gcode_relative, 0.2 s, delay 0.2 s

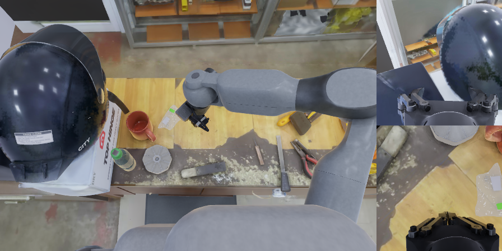R 433 -14 36, -1 0 -100, 68 73 0, 5. L 301 570 370, 72 -40 -57, -48 -88 0, 89. Camera 112 17 926, 34 0 -94, -1 -100 0

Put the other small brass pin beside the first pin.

T1 G91 G1 X21.5 Y-8.7 Z-0.2 A-0.1 B-0.1 C-0.1 S2.3
